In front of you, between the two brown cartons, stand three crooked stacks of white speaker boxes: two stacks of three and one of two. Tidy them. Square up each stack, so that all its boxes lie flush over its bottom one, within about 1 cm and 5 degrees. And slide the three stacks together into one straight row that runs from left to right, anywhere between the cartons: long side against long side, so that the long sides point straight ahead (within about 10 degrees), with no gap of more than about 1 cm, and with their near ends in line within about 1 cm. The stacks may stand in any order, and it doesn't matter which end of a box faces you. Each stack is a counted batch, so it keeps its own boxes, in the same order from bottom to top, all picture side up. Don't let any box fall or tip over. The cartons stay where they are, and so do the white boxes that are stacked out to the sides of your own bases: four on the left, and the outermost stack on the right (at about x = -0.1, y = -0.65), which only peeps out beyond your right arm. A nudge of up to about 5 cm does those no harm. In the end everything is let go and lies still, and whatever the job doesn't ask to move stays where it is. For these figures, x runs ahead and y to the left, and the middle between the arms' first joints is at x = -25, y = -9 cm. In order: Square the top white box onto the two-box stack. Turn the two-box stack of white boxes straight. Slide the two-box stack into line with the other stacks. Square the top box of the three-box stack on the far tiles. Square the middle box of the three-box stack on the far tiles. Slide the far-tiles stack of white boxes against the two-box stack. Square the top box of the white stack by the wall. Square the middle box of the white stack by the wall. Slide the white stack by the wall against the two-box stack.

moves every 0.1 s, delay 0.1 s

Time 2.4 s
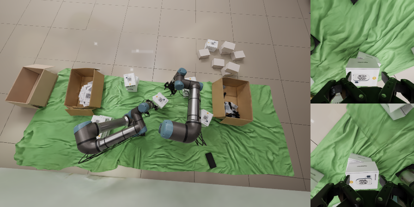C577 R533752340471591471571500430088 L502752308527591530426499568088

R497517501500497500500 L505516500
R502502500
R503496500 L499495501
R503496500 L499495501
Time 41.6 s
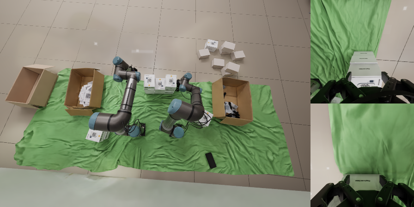C577 R570789372476597500497500400088 L458733377541591499503500600088

R525420499501501517500
R527393498501500518500
R526375497501500518500
R517368497501500512500
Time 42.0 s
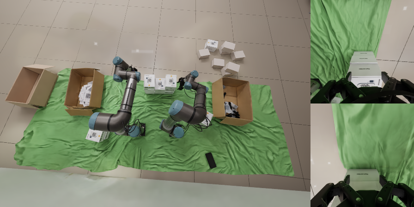C577 R576770372464593501497500400088 L458733377541591499503500600088

R509368496501500507500
R503376497
R499384498500500500500
R499411500
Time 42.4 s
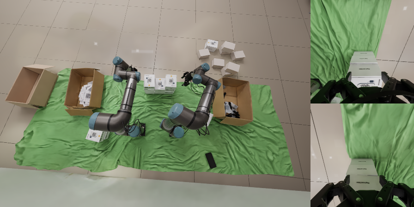C577 R578740372458591501497500400088 L458733377541591499503500600088

R499435501
R499466501
R500490501
hold
